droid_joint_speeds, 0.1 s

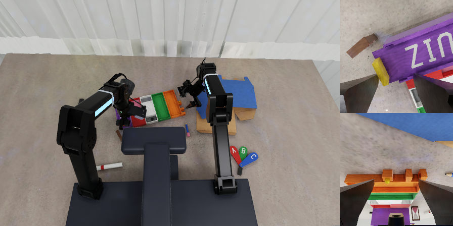R joints 2 158 139 -79 -32 -105, 481 -137 42, -14 51 -85, -97 -26 1, 77. L joints -18 112 79 -57 0 81, 343 155 101, 0 1 -100, 99 -12 0, 51. Camera -97 -32 945, 49 -2 -87, -2 -100 1

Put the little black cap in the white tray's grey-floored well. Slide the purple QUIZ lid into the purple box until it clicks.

[0.00, 0.00, 0.00, 0.00, 0.00, 0.00, 0.07, 0.00, 0.08, 0.12, -0.07, -0.02, 0.00, 0.55]
